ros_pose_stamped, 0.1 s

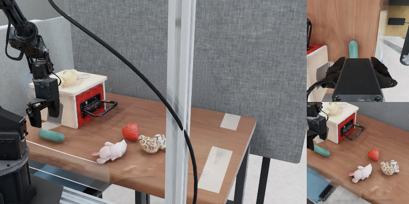R 223 124 69, -1 0 -100, -100 -9 1, 52. Camera -292 -442 402, 82 44 -38, 47 -88 0
pose: {position: {x: 0.2228, y: 0.1237, z: 0.0694}, orientation: {x: 0.739, y: -0.674, z: -0.002, w: 0.003}}
gripper: {position: 0.0524}

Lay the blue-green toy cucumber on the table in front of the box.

pose: {position: {x: 0.2227, y: 0.1234, z: 0.0725}, orientation: {x: 0.739, y: -0.674, z: 0.002, w: -0.006}}
gripper: {position: 0.0532}
